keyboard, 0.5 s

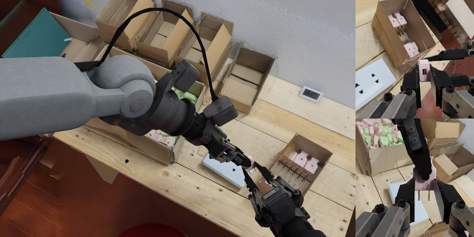R 144 676 205, -35 42 84, 83 -28 48, 25. L 134 669 217, 72 66 -22, 27 -55 -79, 12. Camera 837, 0 91 42, 100 0 0

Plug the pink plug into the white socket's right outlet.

R> z12 L> a1 x12
